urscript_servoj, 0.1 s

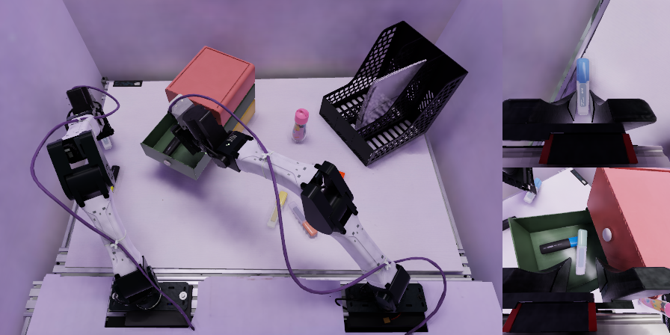R joints 54 139 125 -14 16 -6, 427 207 152, 72 53 -45, 67 -71 23, 50. L joints 24 133 98 -16 -3 -4, 513 540 24, 56 31 -76, 49 -87 0, 25. Camera -171 25 972, 50 2 -86, 1 -100 -1
servoj([0.9433, 2.4212, 2.1752, -0.2379, 0.2755, -0.1087]) # right
rq_move(99) # right
servoj([0.4105, 2.3154, 1.7176, -0.2738, -0.0518, -0.0755]) # left
rq_move(179) # left

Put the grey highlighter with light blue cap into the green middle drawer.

servoj([0.9583, 2.3228, 2.0816, -0.2557, 0.3127, -0.0847]) # right
rq_move(100) # right
rq_move(255) # left
